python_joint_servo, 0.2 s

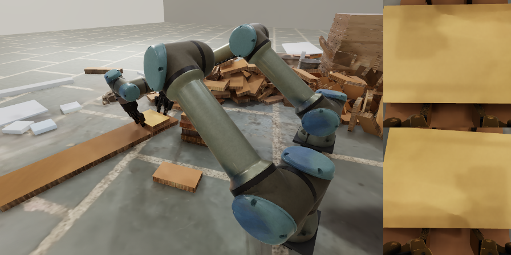R joints 89 -36 64 -119 -71 93, 793 -55 49, 2 33 -94, 100 -7 0, 50. L joints 76 -33 58 -119 -110 -97, 807 100 49, -5 -34 -94, -99 12 0, 51. Camera 4 728 604, 50 -70 -51, -81 -58 0
right.servo_j([1.547, -0.634, 1.126, -2.076, -1.234, 1.627])
right.gripper.move(0.050)
left.servo_j([1.319, -0.578, 1.017, -2.069, -1.913, -1.696])
left.gripper.move(0.051)

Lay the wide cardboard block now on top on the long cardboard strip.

right.servo_j([1.543, -0.634, 1.131, -2.079, -1.228, 1.618])
left.servo_j([1.322, -0.573, 1.016, -2.069, -1.920, -1.689])
left.gripper.move(0.050)
